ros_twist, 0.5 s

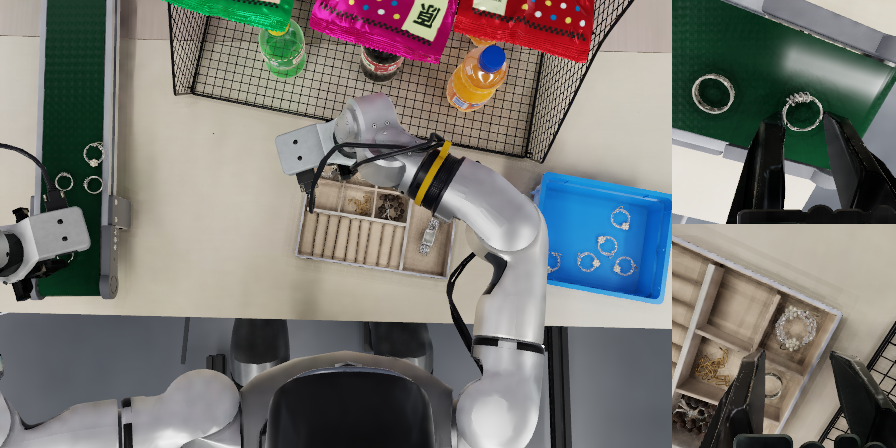R 304 10 50, -5 20 -98, 97 25 0, 37. L 174 360 96, 3 -14 -99, -94 -34 2, 22. Camera 142 14 866, 9 -1 -100, 0 -100 0

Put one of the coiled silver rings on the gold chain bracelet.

right_twist: {linear: {x: -0.087, y: -0.241, z: 0.048}, angular: {x: -0.01, y: -0.01, z: 0.13}}
right_gripper: {position: 0.038}
left_twist: {linear: {x: 0.052, y: -0.236, z: 0.018}, angular: {x: 0.00, y: -0.02, z: -0.36}}
left_gripper: {position: 0.011}
